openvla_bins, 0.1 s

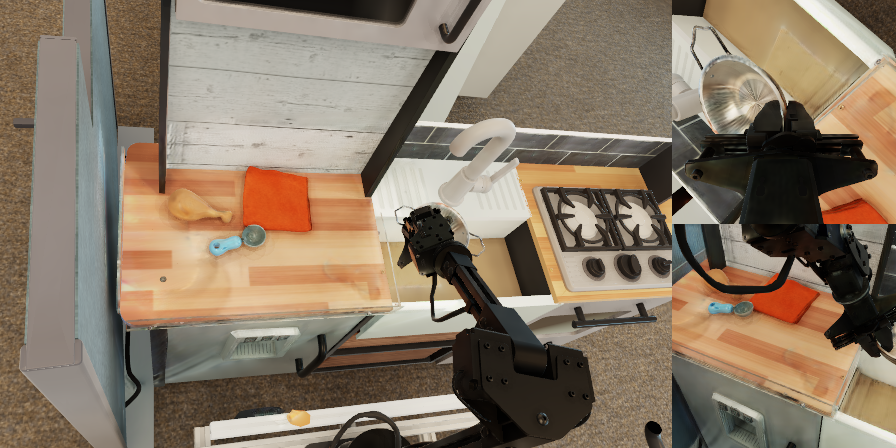R 128 34 800, 8 15 99, -74 67 -4, 6. Camera 876, 29 -45 -84

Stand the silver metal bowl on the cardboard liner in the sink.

135 127 131 128 129 132 0
